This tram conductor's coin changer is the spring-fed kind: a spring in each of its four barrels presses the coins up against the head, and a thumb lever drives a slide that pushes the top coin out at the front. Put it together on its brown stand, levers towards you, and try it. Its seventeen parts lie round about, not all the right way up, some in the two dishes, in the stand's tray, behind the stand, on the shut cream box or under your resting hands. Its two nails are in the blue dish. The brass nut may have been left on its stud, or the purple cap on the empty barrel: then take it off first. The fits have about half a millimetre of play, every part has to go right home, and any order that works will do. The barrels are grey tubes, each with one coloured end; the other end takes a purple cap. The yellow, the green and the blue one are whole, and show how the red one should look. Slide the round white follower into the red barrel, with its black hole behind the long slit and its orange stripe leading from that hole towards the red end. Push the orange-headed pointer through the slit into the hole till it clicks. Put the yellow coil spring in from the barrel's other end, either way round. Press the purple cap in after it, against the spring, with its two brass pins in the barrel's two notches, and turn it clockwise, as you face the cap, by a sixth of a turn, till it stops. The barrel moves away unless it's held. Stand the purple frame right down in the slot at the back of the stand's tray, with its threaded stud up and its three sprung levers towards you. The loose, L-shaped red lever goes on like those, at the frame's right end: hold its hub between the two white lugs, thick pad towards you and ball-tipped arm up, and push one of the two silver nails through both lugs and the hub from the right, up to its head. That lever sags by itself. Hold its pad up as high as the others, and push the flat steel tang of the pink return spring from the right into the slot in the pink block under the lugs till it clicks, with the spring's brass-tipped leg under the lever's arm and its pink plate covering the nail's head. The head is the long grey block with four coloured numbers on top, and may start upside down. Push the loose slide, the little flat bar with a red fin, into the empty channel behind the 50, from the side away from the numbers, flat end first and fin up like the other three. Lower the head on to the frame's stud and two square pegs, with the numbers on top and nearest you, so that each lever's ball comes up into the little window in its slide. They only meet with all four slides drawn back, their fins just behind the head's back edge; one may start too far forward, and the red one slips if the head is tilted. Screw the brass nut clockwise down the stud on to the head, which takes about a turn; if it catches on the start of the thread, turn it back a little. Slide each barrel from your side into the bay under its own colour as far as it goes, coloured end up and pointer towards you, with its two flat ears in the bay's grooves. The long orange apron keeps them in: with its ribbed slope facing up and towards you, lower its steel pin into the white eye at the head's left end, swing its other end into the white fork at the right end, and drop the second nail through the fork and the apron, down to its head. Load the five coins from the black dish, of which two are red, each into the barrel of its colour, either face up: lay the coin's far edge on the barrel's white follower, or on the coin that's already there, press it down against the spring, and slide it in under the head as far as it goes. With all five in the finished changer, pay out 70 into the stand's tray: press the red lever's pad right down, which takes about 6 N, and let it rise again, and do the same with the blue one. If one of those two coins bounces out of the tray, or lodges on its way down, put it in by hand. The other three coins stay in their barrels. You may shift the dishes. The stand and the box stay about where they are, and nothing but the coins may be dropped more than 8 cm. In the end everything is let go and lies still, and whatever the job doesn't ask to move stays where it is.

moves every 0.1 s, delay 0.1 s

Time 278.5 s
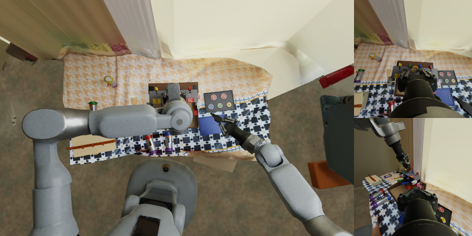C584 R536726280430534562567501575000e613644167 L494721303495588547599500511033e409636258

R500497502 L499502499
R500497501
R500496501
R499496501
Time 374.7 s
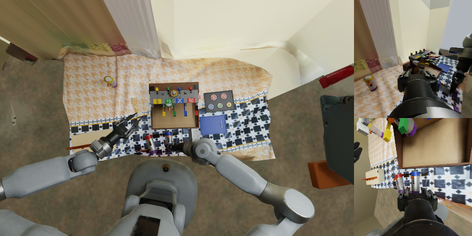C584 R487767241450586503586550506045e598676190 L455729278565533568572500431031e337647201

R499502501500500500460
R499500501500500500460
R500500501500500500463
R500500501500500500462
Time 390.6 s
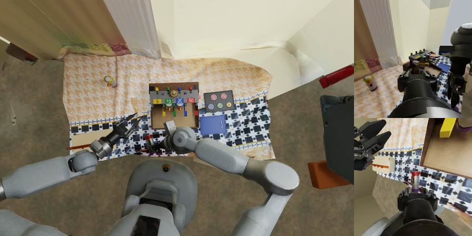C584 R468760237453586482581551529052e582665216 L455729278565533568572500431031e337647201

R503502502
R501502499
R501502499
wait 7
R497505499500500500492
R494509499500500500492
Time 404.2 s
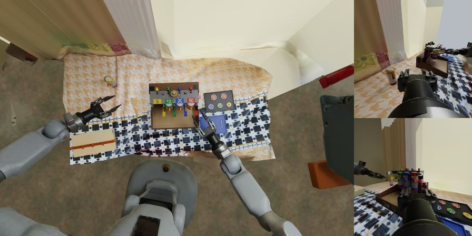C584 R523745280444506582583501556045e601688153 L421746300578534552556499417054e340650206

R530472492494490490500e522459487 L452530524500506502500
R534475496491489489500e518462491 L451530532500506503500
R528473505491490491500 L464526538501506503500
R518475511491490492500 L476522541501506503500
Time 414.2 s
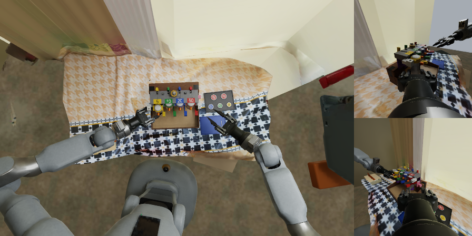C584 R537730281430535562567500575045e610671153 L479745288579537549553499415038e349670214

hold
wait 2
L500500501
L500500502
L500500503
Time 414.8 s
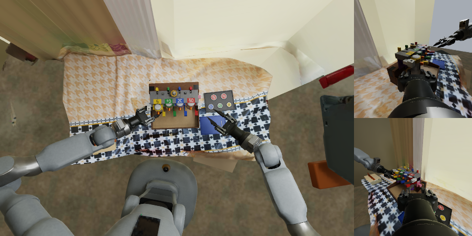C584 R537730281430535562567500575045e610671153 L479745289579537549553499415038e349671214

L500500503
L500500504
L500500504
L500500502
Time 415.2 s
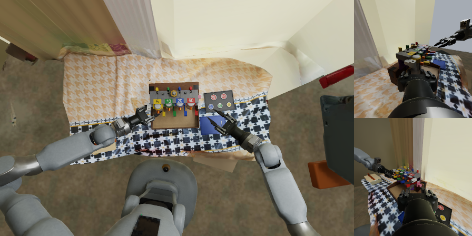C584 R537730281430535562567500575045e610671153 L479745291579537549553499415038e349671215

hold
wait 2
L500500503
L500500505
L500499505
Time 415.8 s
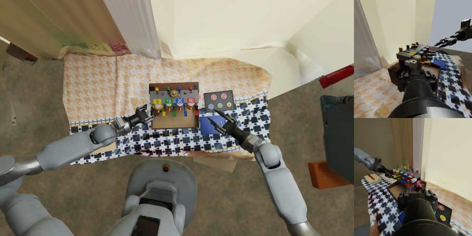C584 R537730281430535562567500575045e610671153 L479745292579537549553499415038e350671215

L500499505
L500499506
L500500506
L500500504
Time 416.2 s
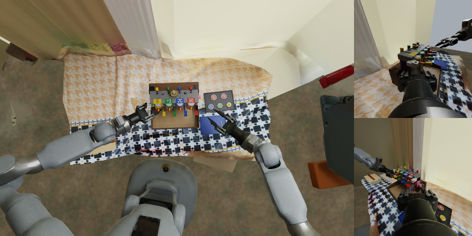C584 R537730281430535562567500575045e610671153 L479745293579537549553499415038e350671215

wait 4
L500500502
L500500502
L500500502
L500500502
L500500502
L500500502
L500500502
L500500502
L500500502
L500500502
L500500502
L500500502
L500500502
L500500502
L500500502
L500500502
R490500496501504501460
R481500492501507501460 L500500501
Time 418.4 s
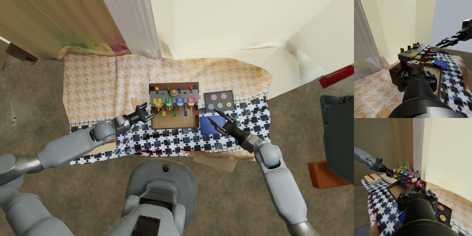C584 R537730282432534565569499572035e610670152 L479745293579537549553499415038e350671216

R462500482501510502465 L500500501500500500514
R454500478502514502484 L500500501500500500511
R448501473501512503500 L500500501500500500509
R452499476501512503500
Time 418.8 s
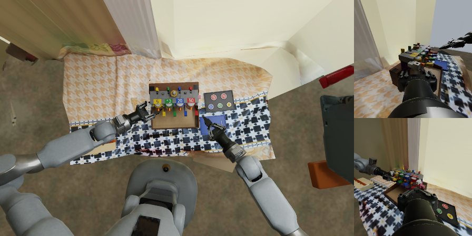C584 R523730275446531578582499557000e609672148 L480745294579536549553499415047e350671215

R461498482501510503500 L492498495
R465499483501507503500e488525494 L485495490
R478499489501505502500e490521494 L476491485
R484498492500504502500 L473490480
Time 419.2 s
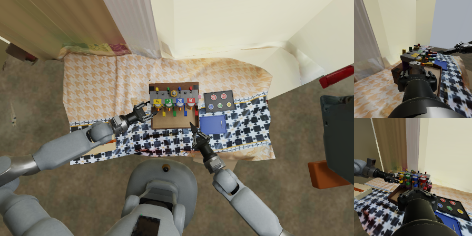C584 R510730269455528585589500546000e606679146 L474742291579536549553499415048e346666212

R494498497 L468493478499502503487
R496498498 L466496476498503505487
L455500471496505509491
L447502466495507512500
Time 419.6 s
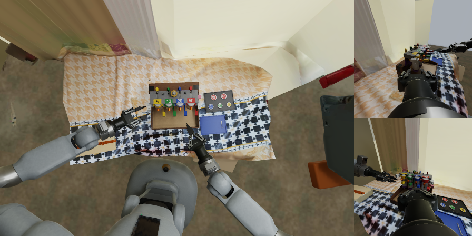C584 R509730268457528586590500544000e605681145 L459739282579543544549500413036e339655202

L442501468496507513500
L444501467495507513500
L443502467495507513500
L442501468496507513500
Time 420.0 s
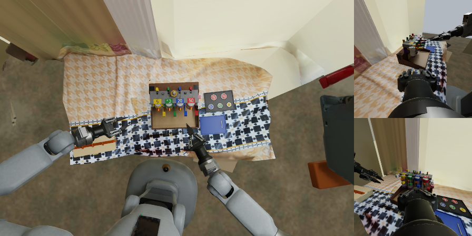C584 R509730268457528586590500544000e605681145 L436740268573560532539502408036e334638188

L441501469496507514500
L442501469495507514500e502461477
L443505469495506513500e504463484
L442512468495507513500
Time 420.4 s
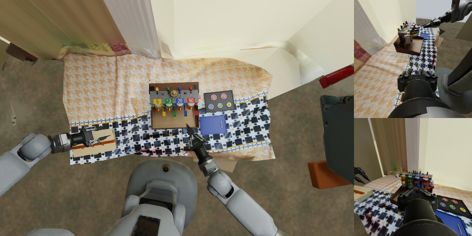C584 R509730268457528586590500544000e605681145 L412741255563575521528503404036e333625178

L448517472496506511500
L454519477497504510500
L463519478496503508500
L469516482496503507500
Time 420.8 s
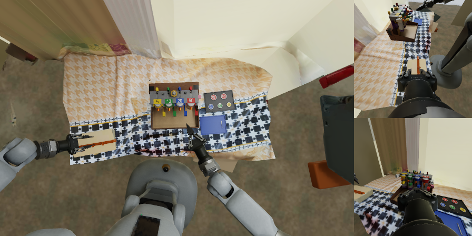C584 R509730268457528586590500544000e605681145 L394747245553584512520502402036e335618175

L477512487498502505500
L483508490499501503500
L490505493
L495502496
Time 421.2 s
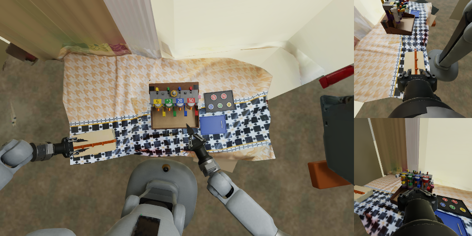C584 R509730268457528586590500544000e605681145 L388750242550586510518501402036e335617175

L497501497
L497501497
L497502497
L497502497
L498501497
L498501497
L498501497
L498501497
L498501497
L500501498
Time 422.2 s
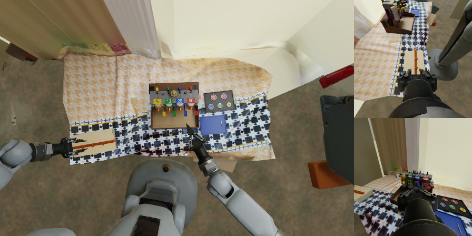C584 R509730268457528586590500544000e605681145 L387751241549587510518501402036e335617175

hold
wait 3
L503506500
L505510499
L507511498499501499500
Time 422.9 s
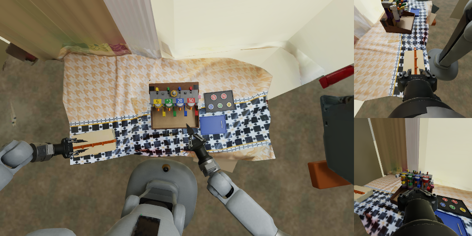C584 R509730268457528586590500544000e605681145 L388753241549587509518501402036e335618175

L505508499
L502506501
L501505501
L502506501
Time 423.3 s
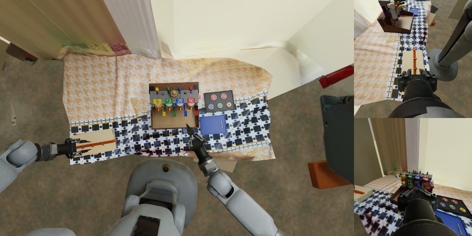C584 R509730268457528586590500544000e605681145 L390755241550586508517500401036e334620177

L503506501
L502504501
L501503501
L501504501
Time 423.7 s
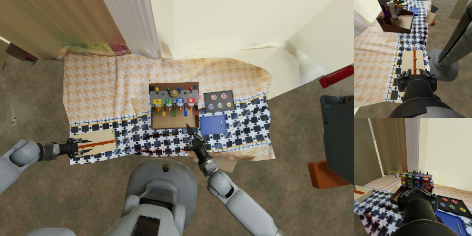C584 R509730268457528586590500544000e605681145 L391757241550586508517500401036e334622178

L501503500500500500465
L500502500500500500465
L499501501500499500477
L499501501500499500483
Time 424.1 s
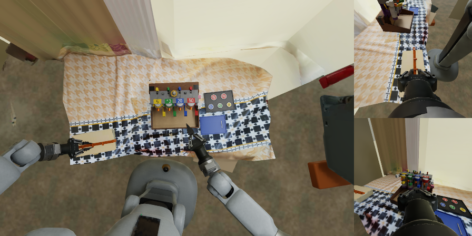C584 R509730268457528586590500544000e605681145 L391757241550586508517500401018e334621178

L499501501500500500483
L499501501500500500483
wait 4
L500488501
L500476501
L510462505
L521456508501502499490
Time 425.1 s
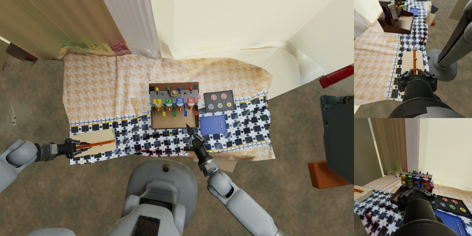C584 R509730268457528586590500544000e605681145 L391750241549587508518499402019e334619175

L537454513501504499490
L546455517501504500490
L554457519501505499490e498511510
L556460519501505499490e496519518
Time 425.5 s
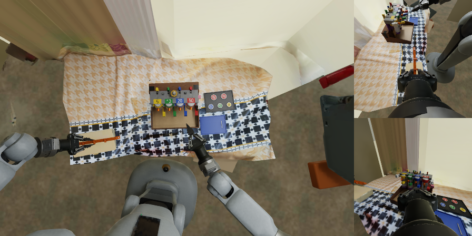C584 R509730268457528586590500544000e605681145 L407732248549587506514499401019e334621175

L558470518501506499490
L562477519501506498490
L564486522501506499490
L564491524502505499490
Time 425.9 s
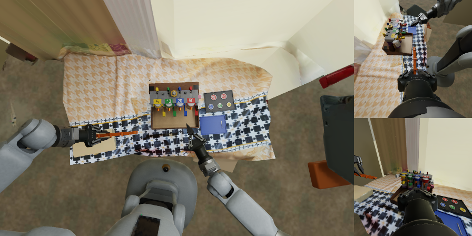C584 R509730268457528586590500544000e605681145 L431724256549587502506499400019e335637189

L564494524501505498490
L563495523501505498490
L563498527501505501490e537464576
L570500529501506502490e549459583
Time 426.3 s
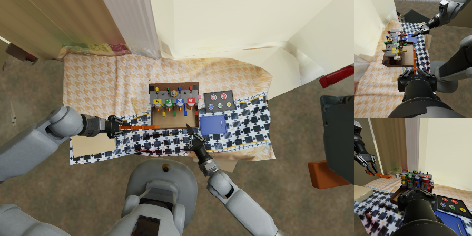C584 R509730268457528586590500544000e605681145 L455722263553585499500499400019e344649213

L571501533501506504490e558461581
L564500534502505504490e560472567
L550500528502504502490
L543500522500503500490
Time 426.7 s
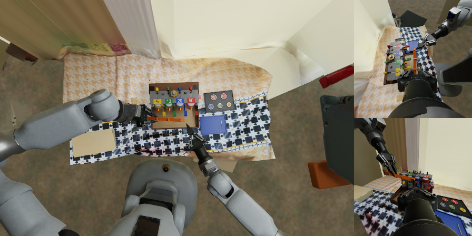C584 R509730268457528586590500544000e605681145 L481723274550587496491500400019e364639238

L537499517
L531498514500502500490e531488519
L521498510e524483513
L514497510
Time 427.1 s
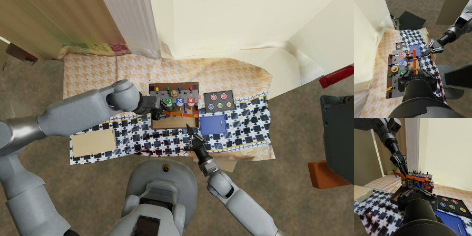C584 R509730268457528586590500544000e605681145 L495723279550586493488499401019e376637247

L505499506
L503499502e503494501
Le501494500
L500498501
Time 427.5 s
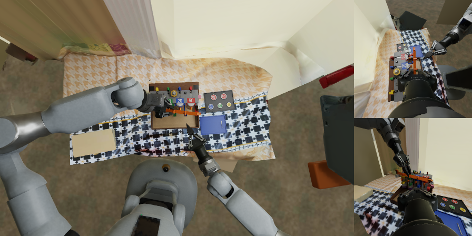C584 R509730268457528586590500544000e605681145 L496723280549587494488499401019e379635249

L501498500
L501498500
L501498500
L501498500
L501498500
L501498500
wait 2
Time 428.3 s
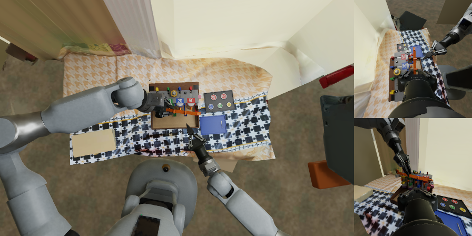C584 R509730268457528586590500544000e605681145 L496723281550587494489500401019e379634249

hold
L500502499
L500504498
L500505497
L500505497e504488501
L500503498e504487501
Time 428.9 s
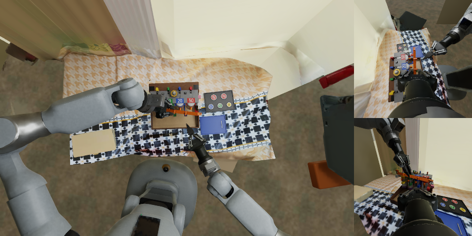C584 R509730268457528586590500544000e605681145 L497724280550586494489499401019e380634249

L498501501
hold
hold
hold
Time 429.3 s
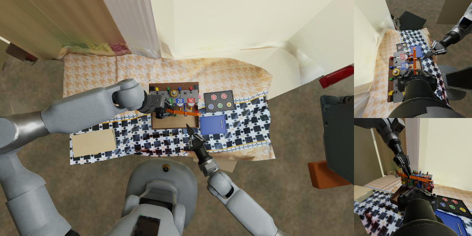C584 R509730268457528586590500544000e605681145 L496724280550587494488500401019e381630249

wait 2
L500502500
L500502500e505487500
L500502500e507483501
L499502502
L499503501
L500504500e506489501
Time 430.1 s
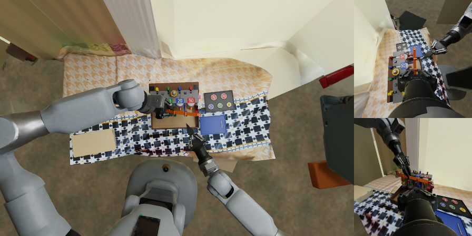C584 R509730268457528586590500544000e605681145 L496725280550587494488500401019e382626249

L500504501e508486501
L500502500
hold
hold
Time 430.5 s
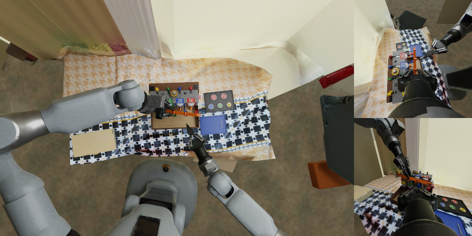C584 R509730268457528586590500544000e605681145 L496726280550587494488500401019e384624249

hold
L500503500
L500505500
L500505500
L500505500e508490501
L500506500e509488501
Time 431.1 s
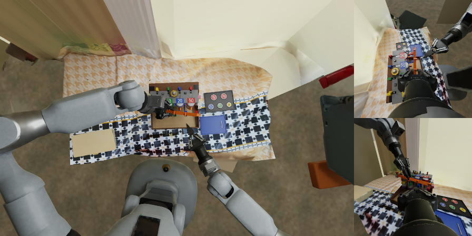C584 R509730268457528586590500544000e605681145 L496728280550586494489500401019e384623250

L500504500
L500504500
L500505500
L500505500e506494501
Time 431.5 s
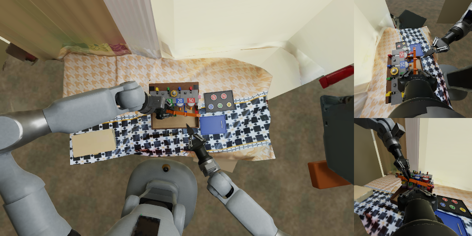C584 R509730268457528586590500544000e605681145 L496730280550587494488500401019e386621250

L500503500e506493501
hold
hold
hold
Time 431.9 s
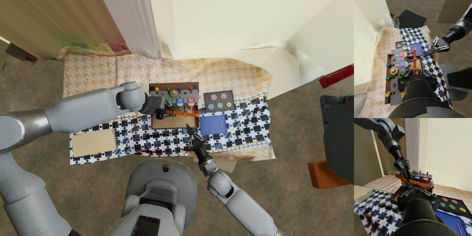C584 R509730268457528586590500544000e604682145 L496731280550587494488500401019e387620250

R499500504 L501500502500498499490
R499500507501500500500 L501500504500496499490
R499499508 L501500504500496499490
R500500505 L501500502
R500500505 L501500502500497500490e505492499
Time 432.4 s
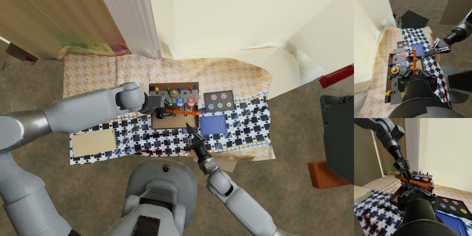C584 R508730270457528586590500544000e604683146 L496731281551586496493500400019e387620250

R500500506 L501500504500496500490e506490499
R500499507501500501500 L500500503500497500490
R499499507 L500500502
R500500505
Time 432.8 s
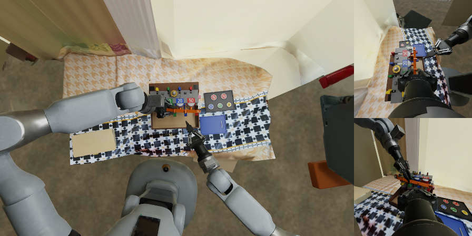C584 R508730272457527586590500544000e603684147 L496731282551586498497499400019e388618250

R500499502 Le502496500
Le502496500
hold
hold
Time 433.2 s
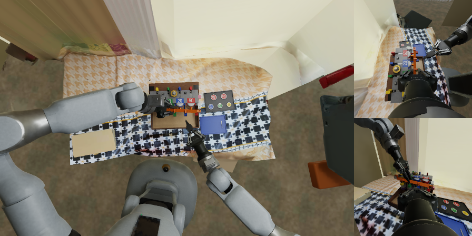C584 R508730272457527586590500544000e603685148 L496731283551586498498499400019e389617250

hold
R500500505 L501500501500499500490
R500500510 L501500502500498500490
R501499511 L500500502
R501499509 L500500501500498500490
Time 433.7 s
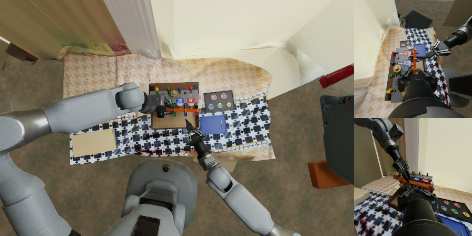C584 R508730275457527586590501544000e602686149 L496731283551586499499499400019e389616250

R500500508 L500500501e505491499
R500500507 L501499501e507489499
R500500507 L500500501500499500490
R500500507 L500500502
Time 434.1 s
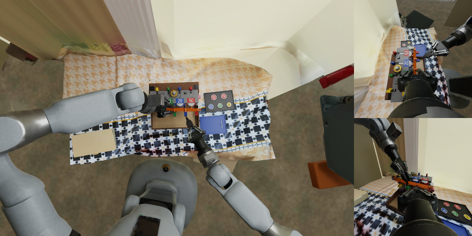C584 R508730278457527586590500544000e602687150 L496731284551586500501499400019e390614250

R500500506
R500500503
Le503495499
Le503495499
